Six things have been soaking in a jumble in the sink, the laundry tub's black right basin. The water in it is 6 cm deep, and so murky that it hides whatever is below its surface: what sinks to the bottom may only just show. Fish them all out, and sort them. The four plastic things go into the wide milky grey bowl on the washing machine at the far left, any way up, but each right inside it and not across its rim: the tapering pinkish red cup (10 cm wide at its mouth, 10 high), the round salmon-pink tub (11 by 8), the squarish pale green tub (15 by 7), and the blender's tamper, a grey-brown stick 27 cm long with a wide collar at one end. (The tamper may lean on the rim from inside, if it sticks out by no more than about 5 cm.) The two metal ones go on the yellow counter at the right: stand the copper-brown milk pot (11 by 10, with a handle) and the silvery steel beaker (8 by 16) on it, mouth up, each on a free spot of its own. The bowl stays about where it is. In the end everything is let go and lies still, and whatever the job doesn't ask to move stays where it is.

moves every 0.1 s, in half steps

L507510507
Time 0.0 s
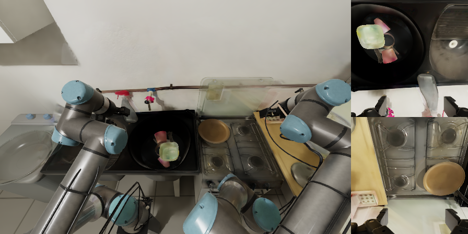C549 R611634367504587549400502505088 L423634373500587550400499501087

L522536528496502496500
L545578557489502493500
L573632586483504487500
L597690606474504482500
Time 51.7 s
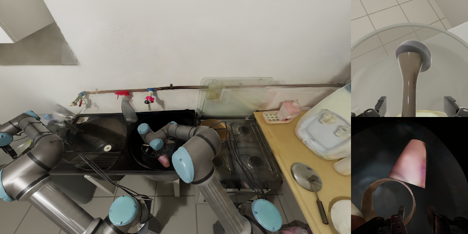C549 R452761388511599501430509429040 L223712356472595485414482549088

R504548504
R506550502
R506550500
R506546500
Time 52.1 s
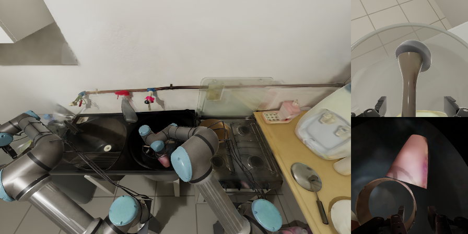C549 R453766388511599501430509429040 L223712356472595485414482549088

R506542500
R506536500
R504530500
R504522500
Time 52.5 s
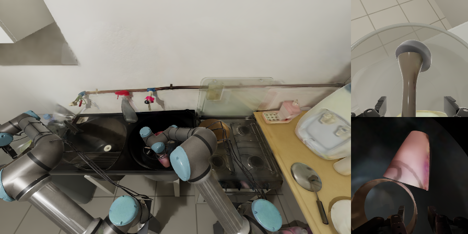C549 R453770388511599501430509430040 L223712356472595485414482549088

R504518500
R502512500
R502510500
R502508500500500500460
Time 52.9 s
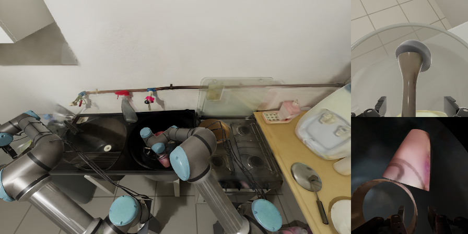C549 R453772388511599501430509430040 L223712356472595485414482549088

R502506500500500500460
R502504500500500500460
hold
R502502500500500500474
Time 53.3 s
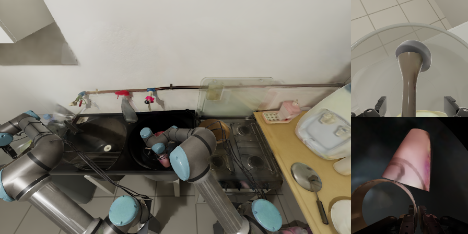C549 R453772388511599502430509430008 L223712356472595485414482549088

R502502500500500500489
R502502500500500500494
R502502500500500500494
R502502498500500500494
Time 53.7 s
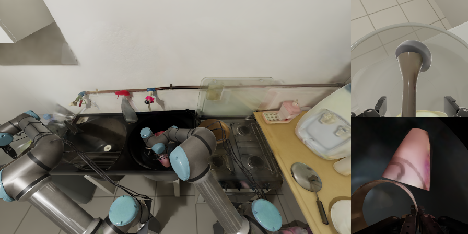C549 R453772388511599502430509430006 L223712356472595485414482549088

hold
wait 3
R494492495
R487482491
R481474488
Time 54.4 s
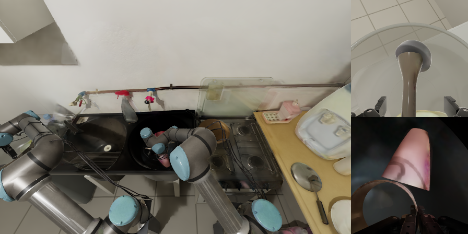C549 R453772388511599502430509430006 L223712356472595485414482549088

R473466484
R469458485
R465454487
R469456488
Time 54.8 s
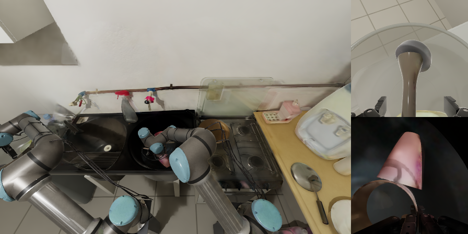C549 R451769386512599501430509430005 L223712356472595485414482549088

R467456489
R467456489
R467456489
R465454487
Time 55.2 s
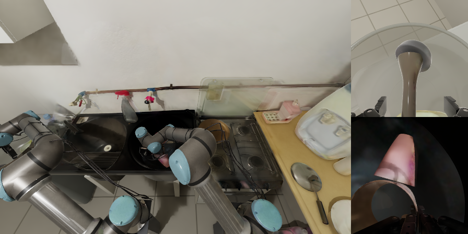C549 R447765384512599501430509430005 L223712356472595485414482549088

R465452487
R465452487
R469456488
R475466492
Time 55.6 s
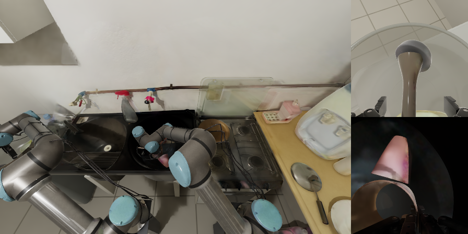C549 R444761383512599501430509430005 L223712356472595485414482549088

R484474495
R488480499
R492484501
R492486501
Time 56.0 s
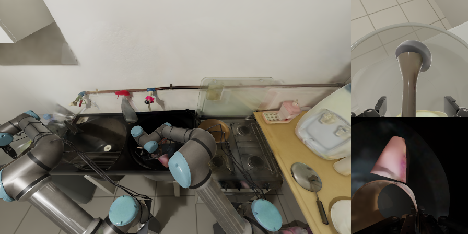C549 R443759382512599501430509430005 L223712356472595485414482549088

R494488500
R494490500
R496492502
R498496502
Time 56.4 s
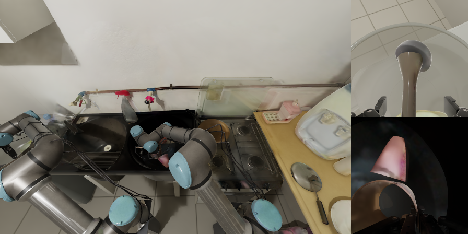C549 R442758382511599502430509430005 L223712356472595485414482549088

hold
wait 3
R508490501
R531454508500496500495
R563404515500492500495
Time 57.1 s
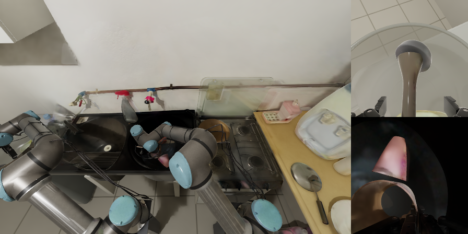C549 R443756382511599502430509429005 L223712356472595485414482549088

R606350519500488502495
R648302516500484502495
R627334512500486502495
R654316499500484502495
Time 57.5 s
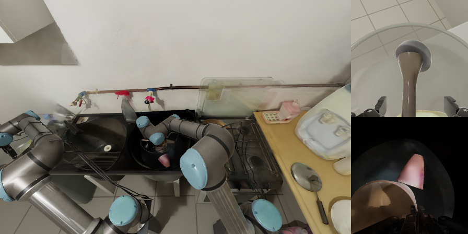C549 R457736385510599503434508426005 L223712356472595485414482549088

R675310484502482502495
R643350482502486502495
R662342467502484502495
R669350452502484502495
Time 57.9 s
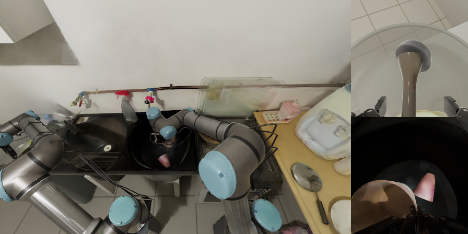C549 R475715383508600504439508421005 L223712356472595485414482549088

R674358442502484502495
R664376438502484502495
R630410445502488502495
R587444461500492500495
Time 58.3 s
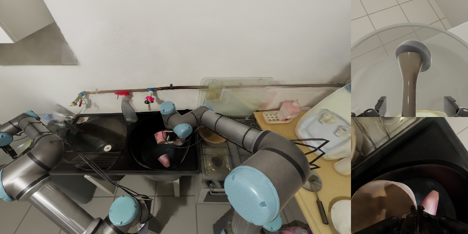C549 R494700377507600506444509418005 L223712356472595485414482549088

R552470474
R527486486
R513496493
R508500495
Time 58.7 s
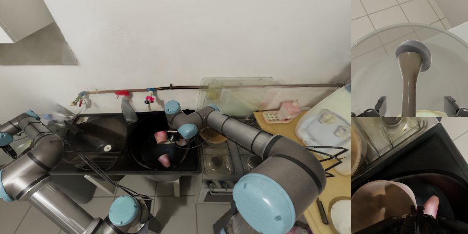C549 R498697375507600506445509417005 L223712356472595485414482549088

R504502498
R504502498
hold
hold
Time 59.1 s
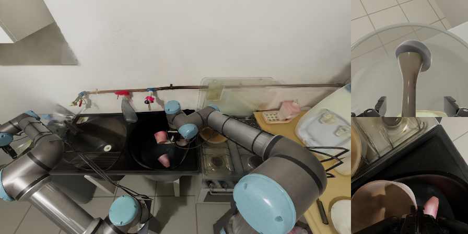C549 R499697374507600505445509417005 L223712356472595485414482549088

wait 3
R505500508
R524500526
R556500552
R597498584
R644498615
